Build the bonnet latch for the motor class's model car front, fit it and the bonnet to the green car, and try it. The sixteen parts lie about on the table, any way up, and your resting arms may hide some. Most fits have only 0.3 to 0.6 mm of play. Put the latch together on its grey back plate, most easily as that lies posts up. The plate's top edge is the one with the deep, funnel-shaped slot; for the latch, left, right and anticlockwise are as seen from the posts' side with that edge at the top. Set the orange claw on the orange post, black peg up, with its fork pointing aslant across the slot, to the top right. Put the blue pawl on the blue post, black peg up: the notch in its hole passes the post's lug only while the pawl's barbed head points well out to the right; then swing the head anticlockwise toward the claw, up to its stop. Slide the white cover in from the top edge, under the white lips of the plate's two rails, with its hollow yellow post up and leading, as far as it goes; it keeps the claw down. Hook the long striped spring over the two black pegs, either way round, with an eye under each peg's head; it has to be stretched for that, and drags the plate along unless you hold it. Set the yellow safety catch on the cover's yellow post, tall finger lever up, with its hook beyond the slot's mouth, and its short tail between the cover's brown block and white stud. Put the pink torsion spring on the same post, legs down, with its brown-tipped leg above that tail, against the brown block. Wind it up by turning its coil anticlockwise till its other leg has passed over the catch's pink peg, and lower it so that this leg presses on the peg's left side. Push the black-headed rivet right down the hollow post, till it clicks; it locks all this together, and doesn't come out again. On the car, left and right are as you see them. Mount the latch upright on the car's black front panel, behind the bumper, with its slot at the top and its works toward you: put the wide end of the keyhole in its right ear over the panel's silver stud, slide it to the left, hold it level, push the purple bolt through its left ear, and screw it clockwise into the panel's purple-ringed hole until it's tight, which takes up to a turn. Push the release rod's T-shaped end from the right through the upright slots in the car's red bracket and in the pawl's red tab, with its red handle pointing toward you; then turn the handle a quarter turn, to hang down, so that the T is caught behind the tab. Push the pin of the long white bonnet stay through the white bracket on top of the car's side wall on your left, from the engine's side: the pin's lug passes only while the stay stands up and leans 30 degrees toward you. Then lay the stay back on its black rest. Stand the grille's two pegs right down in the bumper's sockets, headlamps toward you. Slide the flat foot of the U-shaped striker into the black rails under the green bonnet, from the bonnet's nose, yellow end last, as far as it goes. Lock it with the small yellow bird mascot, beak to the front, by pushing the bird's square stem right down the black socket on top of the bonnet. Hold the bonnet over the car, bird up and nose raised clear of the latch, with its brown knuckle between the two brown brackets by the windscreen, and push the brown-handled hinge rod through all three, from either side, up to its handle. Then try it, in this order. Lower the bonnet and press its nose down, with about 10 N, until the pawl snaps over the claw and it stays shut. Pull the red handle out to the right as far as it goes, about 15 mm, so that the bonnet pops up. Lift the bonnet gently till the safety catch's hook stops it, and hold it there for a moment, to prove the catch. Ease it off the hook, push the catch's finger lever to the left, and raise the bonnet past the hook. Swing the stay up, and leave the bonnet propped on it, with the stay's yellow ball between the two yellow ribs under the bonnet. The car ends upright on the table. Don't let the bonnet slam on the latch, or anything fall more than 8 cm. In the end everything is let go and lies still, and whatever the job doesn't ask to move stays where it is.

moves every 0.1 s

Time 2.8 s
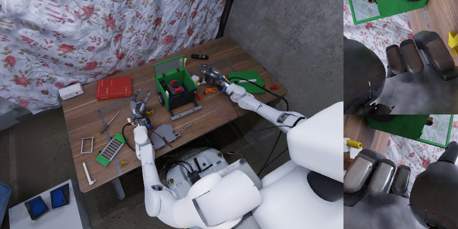C559 R546704455400496501500455410094e646682344 L461700405566485574442552563094e487681260

R505486499503498496500 L496500493498501505500
R511472497505497491500 L492500486497503509500
R515462498507496490500 L488500482496503511500
R508476497505497494500 L492500488498502507500
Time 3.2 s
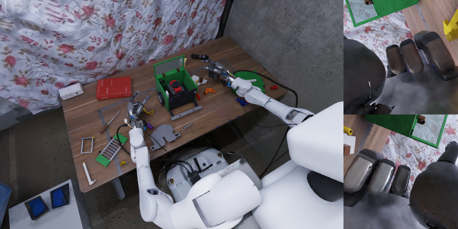C559 R549695455400506498500460408094e654678345 L459700400569494572439548563094e484678257

R508478496504497494492 L495499489498502508493
R511475494505496490492 L497501486496503510493
R515464497507496490500 L494500484496503512500
R515463497507496490500 L495500484496503512500
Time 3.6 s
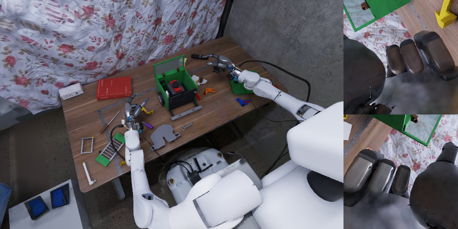C559 R553685453402518494500467406086e664672347 L457700396572507569435542563088e480675252

R515466496507496488500 L497499484496504512500
R513469496507496489500 L497499486496504511500
R513468495507495489492 L498500485496504513493
R515469495507495488492 L500500484495504514493
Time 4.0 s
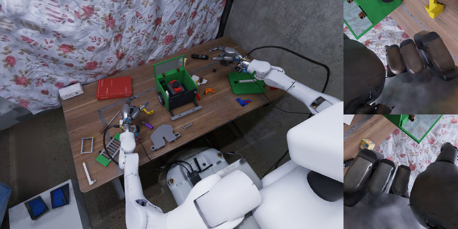C559 R560671451407536490502477403080e675659350 L457700389573525563432533565082e475669246

R513474497506496490500 L500500488496503511500
R514475496507496489500 L502499487496503512500
R518475494508494486500 L503500484495504515500
R520473495510494484492 L505499483494505517492
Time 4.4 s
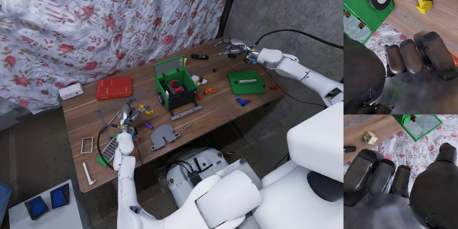C559 R566661449416553488505486401076e681646351 L457700383569543557430524567078e470662240

R521477496510494484492 L507500484494505517492
R520485494510494484494e508487495 L511499486494506517494
R520489495510494484500e505497494 L512499486494506517500
R520493495509494486495 L514498488494505518500
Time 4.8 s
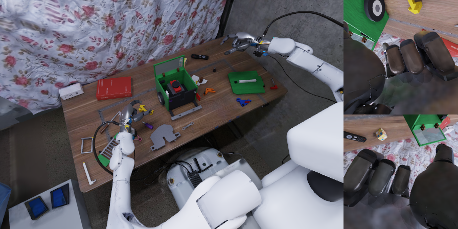C559 R574656447432573490513498401066e685638350 L461700378560564548430512571069e466652235

R520496496509494485500 L516500488494505518500
R520505495509494485500e503502494 L521499489494506517493
R520510495509494485500e502510494 L522499490494506517493e500490490
R519514494509494486500 L524499492495506517500e503497491
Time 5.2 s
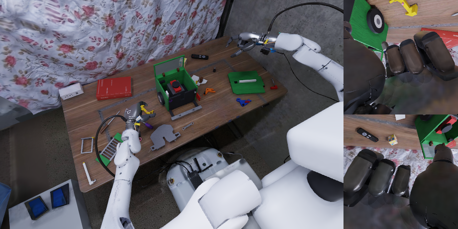C559 R581658445449586494521506402063e686637348 L468700374546580538434502575062e464645232

R519515494510494485500 L524497493495505516500
R519523493508494485500 L527497494494506516500
R519527493508494485500e502512492 L530497495494506517500e501501500
R519531493508494485500e501516491 L532499496495506517500e503511501
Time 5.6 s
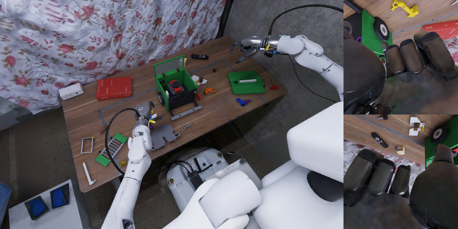C559 R591668443472596505533514407063e688639345 L478700371524593527441492580062e463643231

R517530493508494486500 L533496498496505515500
R510518495505496491500 L522497500498503509500
R510519494504496492500 L523498500497504508500e502513508
R512522495506496490500e501511493 L523500499496504511500e503518511
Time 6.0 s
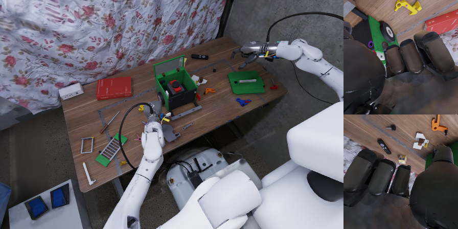C559 R596677442487598513541517411063e689641343 L487700370509597521447487584062e463646234

R512524495505496491500e500513492 L527496502498504509500
R504513496502498496500 L523498502498503507500
R501503498 L520499502498502506500
L517499502498502505500
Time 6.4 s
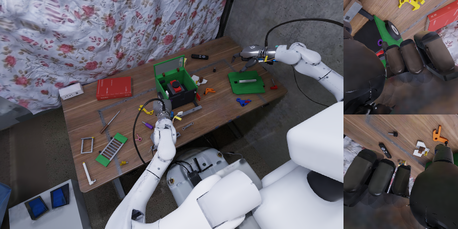C559 R598681441492598516544517412063e689644341 L495699371499598517451484586062e464652239

L515499502499502503500
L511499502500502503500e505513506
Re497508500 L510500501499501503500e506512505
Re497508500 L510500500499501502500
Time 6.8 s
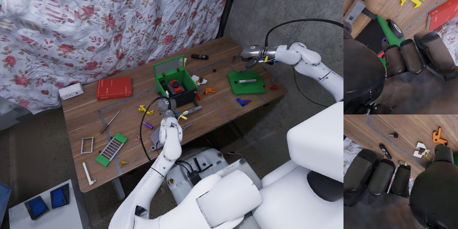C559 R599682441493599515544517412063e689645341 L498699371495599516454483587062e465656241

R498499500 L510499501499501502500
R498499500 L508499501499501502500
L506499501
L503499501
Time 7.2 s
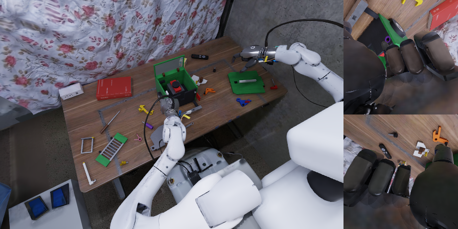C559 R598682441493599515544517412063e688646341 L501699371492599515455483588062e466658243

hold
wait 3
L496507491504494497500
L491514483507487493500
L490523474506485491506
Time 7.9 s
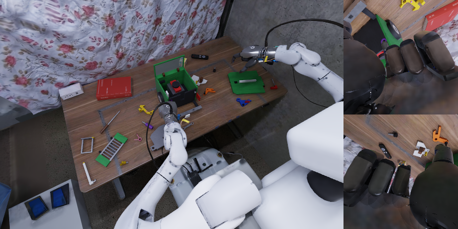C559 R598682441492599515544517412063e688646341 L499701368496597522444479580062e469659237

L491523474507485491506
L491523474507485491507
L491523474507485491505
L489523474507484491506
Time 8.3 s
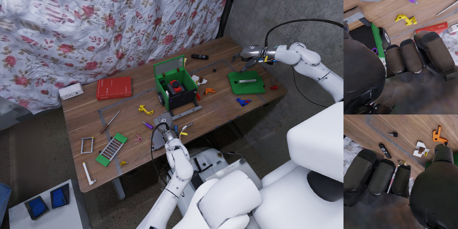C559 R598682441492599515544517412063e688646341 L495708359502594535426478564069e479663225

L489523474506484491505
L489523474506484491507
L489522475507484491505
L489523475507484491506
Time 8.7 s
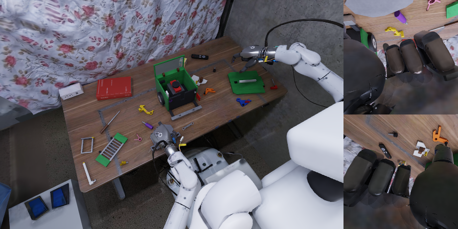C559 R598682441492599515544517412063e688646341 L490715351505589546412482543077e494668214

L488522475507484491505
L488521475507484491500
L488521475508484491500
L489520477507486492500
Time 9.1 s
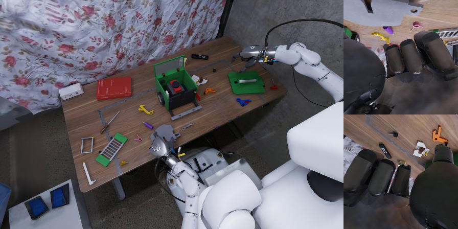C559 R598682441492599515544517412063e688646341 L486722342504582557403490521080e511671206

L489518479505488493500
L491513483504490495500
L494508490502494497500
L496507492502495497500
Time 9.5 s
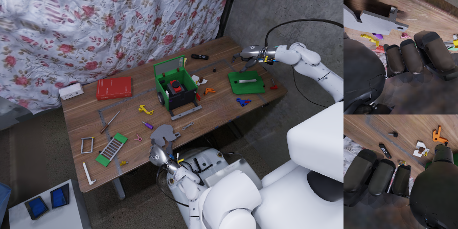C559 R598682441492599515544517412063e688646341 L484727337503578562400496509080e520671204

L495506492503495498500
L496508491502495498500
L496506492502496498500
L496505493502496498500
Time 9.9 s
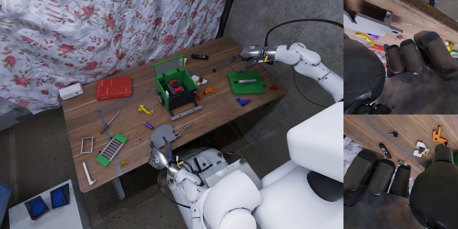C559 R598682441492599515544517412063e688646341 L483729335501576565400499503080e524671204

L495506493501495498500
L496506493502495497500
L497504495501497498500
L498502496
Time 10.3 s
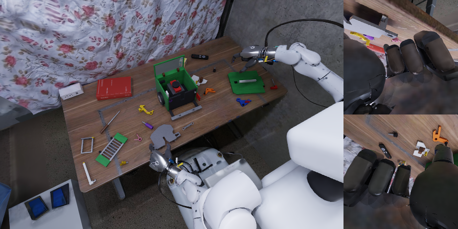C559 R598682441492599515544517412063e688646341 L482730333501574567400502498080e527672204

L498501498
L498500498
L499501498
L499501499
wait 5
L498505503
L497509506500500501500
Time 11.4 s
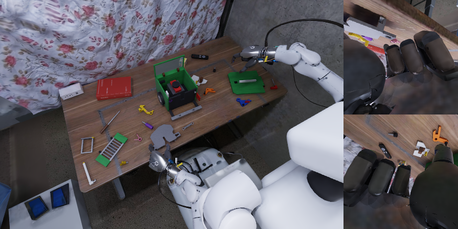C559 R598682441492599515544517412063e688646341 L481731333500575566400502498080e527672204

L498509508
L500508507
L500506507
L501503504
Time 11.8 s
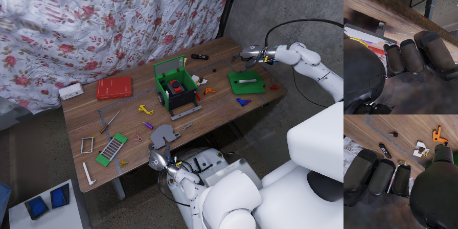C559 R598682441492599515544517412063e688646341 L480735335499575566400501498080e526675207

L501502504
L501504505
L501505507
L502504506
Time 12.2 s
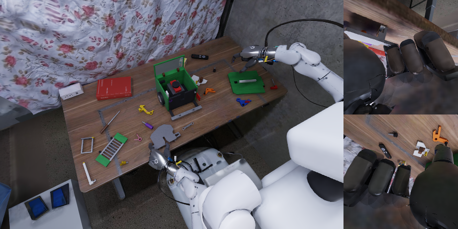C559 R598682441492599515544517412063e688646341 L480736337499575566400501498080e526676209

L502501503e505502502
L501500502e505500500
L500500500501500500460
L500500499501500500460
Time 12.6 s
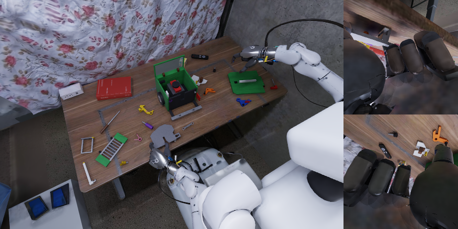C559 R598682441492599515544517412063e688646341 L480737338500574567400501498063e528676210

L500500499500500500460
L500501499500500500460
L500501499500500500460
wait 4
L501487498
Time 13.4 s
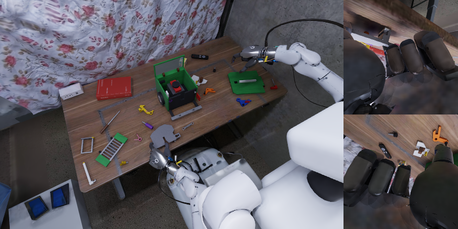C559 R598682441492599515544517412063e688646341 L481736337500574567400502498063e528676209

L503473498500501499490
L514468496505504494490
L524473493508505490490
L521486491506504492490
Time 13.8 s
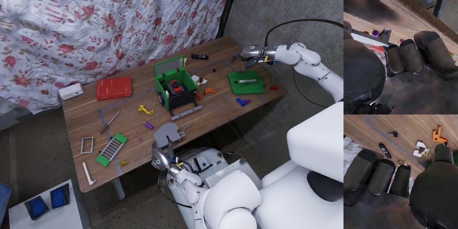C559 R598682441492599515544517412063e688646341 L487727335510570571401511503063e528670202

L519486498507504491490
L522483504509506487490
L523480508510507486490
L521480509510507486490
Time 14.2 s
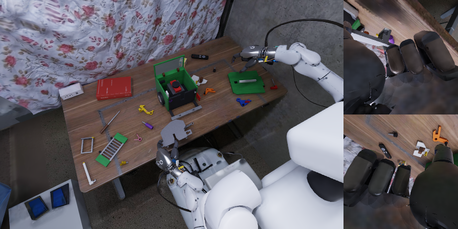C559 R598682441492599515544517412063e688646340 L496722337528557577405529513063e528666198

R490497489499499507494 L519481511509506487490
R479495479498498513494 L517482512509506488490
R482497480498498511500 L512486510507504492490
R483497480498499511500e497521484 L511487510506504492490
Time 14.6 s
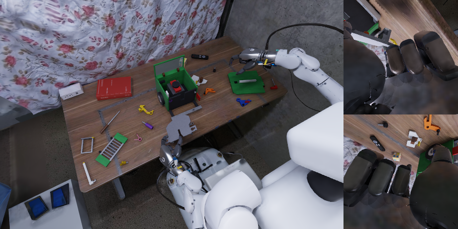C559 R591680434478597513543522413057e688652336 L503717340542543580412542523063e528665197

R479495477498499514500e496524480 L515485514508505489490
R482497480498498512500 L511485513507504492490
R482498479498498512492 L510486514507504492490
R479496476497499514492 L513484517508505489490
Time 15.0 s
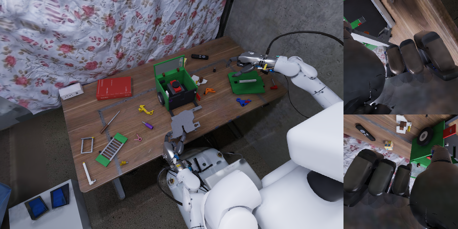C559 R583677426460591511540528413051e686660329 L508712345553529580421552533063e527666198

R482499478497499511500 L509486514507504491490
R482499479498498511500 L509485516507504491490
R478497476498498514500 L511484519509505489490
R481499479497498511500 L509485517508504492490
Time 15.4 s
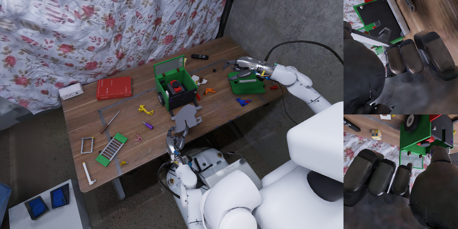C559 R575675418444583508537533413049e684666322 L512708351560513579432559543063e526670202

R481499478497498511493 L510486518507504491490
R478496476498499514493 L513484522508505488490
R481499478497499511500 L510485519507504491490
R481500478497498511500 L509485520508504492490
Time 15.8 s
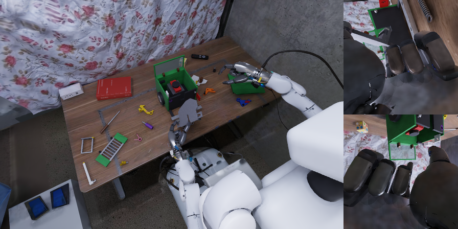C559 R567673410431572505532537413042e680671316 L516704358566497575443564552063e526674207

R478497476498498514500 L511483523509506489490
R481500479497498511500 L509485520507505491490
R481500479497498511494 L508485522507504491490
R478497476497498514494 L510483527509505489490
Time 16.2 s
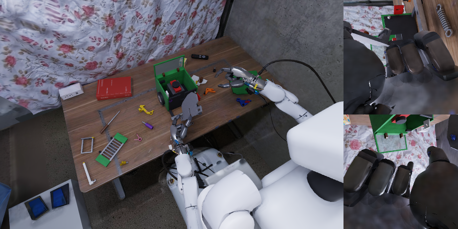C559 R561671403420561502528540413039e677676312 L519700364569483571455566560063e525679213

R481500479497498511500 L508485523508504491490
R481500479497498511500 L507484525507504491490
R478497477497499514500 L508483530508505489490
R481499480498499511500 L507484527507504491490
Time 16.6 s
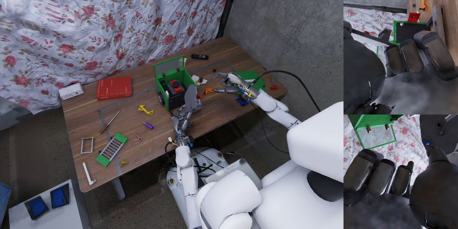C559 R551669393410543499522542412037e670681306 L523695376569464563470565570063e526685226

R482499482498498510500 L503486528507504493490
R482497483498498511500 L501487531507504492490
R482499482498498510500 L499486532506503493490
R487500486498499507500 L500487525505503495490
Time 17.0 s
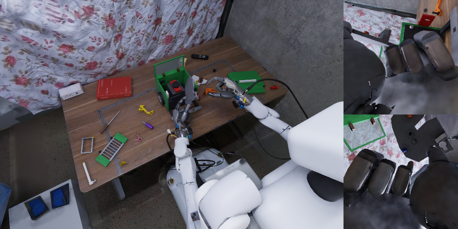C559 R545668386405530496517543412037e664684303 L523692386567453557480563575063e525689237

R489499489498499507500 L502492513503502498490
R489498490498499507500 L502495505
R490500490499499505500 L502496501
R492500492499499504500 L502496501
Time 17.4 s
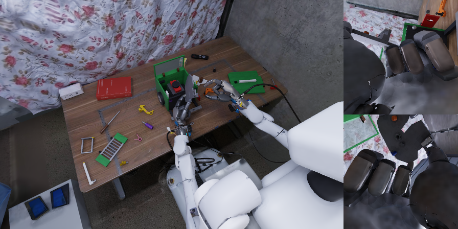C559 R541667382403522495515543411037e660686301 L523691388567451556481562576063e525690240

R493500494499499504500 L502496501
R494500495499500503500 L502495501
R494500495499500503500 L501495501
R495500494499500503500 L501495501
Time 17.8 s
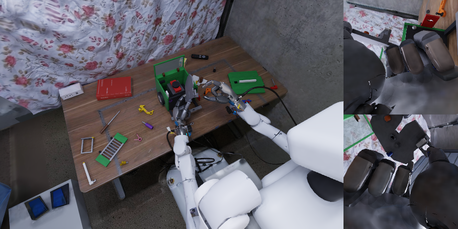C559 R539667380402517494513543411037e658687301 L523691388567451556481562576063e525690240

R495501495499499503500 L502496501
R497501497 L502496501
L501496501
L501496501
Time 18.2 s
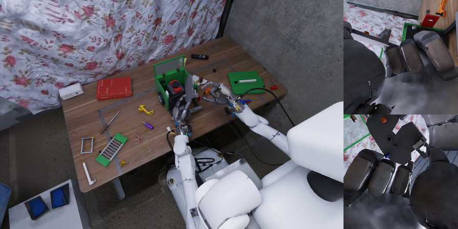C559 R538667379401515493513543411037e656688301 L523691388567451556482562576063e525690240

L502495501
L502495501
L501495501
L501495501
L502495501
L502495501
L501495501
L501496501
L501496501
L501495501
L502495501
L502495501
R493503500 L501495501
R488505501 L501495501
R487506500 L501495501
R492504501 L501495501
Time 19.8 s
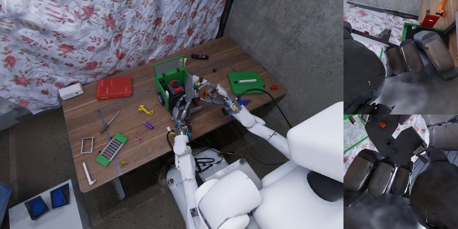C559 R534668379401514493513543411036e653689302 L523691388567451556482562576063e525690240

R493503501 L501495501
R493502501 L501497501
R492502500 L501498501
R492502500
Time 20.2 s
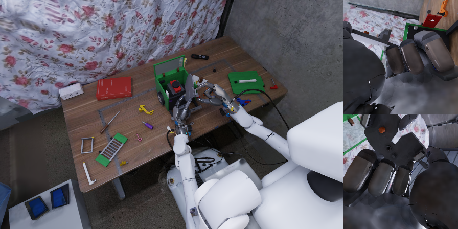C559 R531669379401514493513543411036e651690302 L523690389567451556481562577063e525690240

R495502500
R495502500
R494502500
R496501500
